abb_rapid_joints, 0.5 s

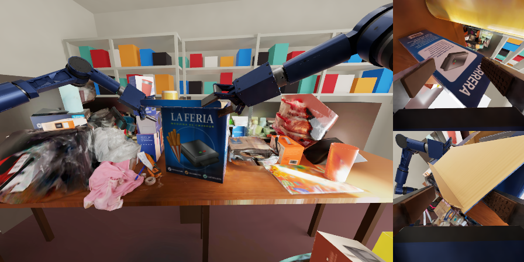R joints 60 24 -114 -66 -51 -117, 401 -50 354, 51 74 -43, 58 -67 -46, 75. L joints -30 38 -53 43 -68 100, 647 176 304, 44 -68 -59, 61 -25 75, 75. Torso joints 0. Base. Camera 2 1 401, 96 -2 -28, -2 -100 -1
T_ROB_R: MoveAbsJ [60.1,23.8,-114.0,-65.7,-51.0,-116.8], vmax, fine, tool0;
T_ROB_R: g_MoveTo 75.4;
T_ROB_L: MoveAbsJ [-30.2,37.9,-53.4,42.7,-67.5,100.4], vmax, fine, tool0;
T_ROB_L: g_MoveTo 75.4;
Set_torso [0.1];
Set_base [0.0,0.0,0.0];

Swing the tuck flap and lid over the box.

T_ROB_R: MoveAbsJ [60.0,23.4,-114.9,-66.3,-50.5,-116.5], vmax, fine, tool0;
T_ROB_R: g_MoveTo 75.2;
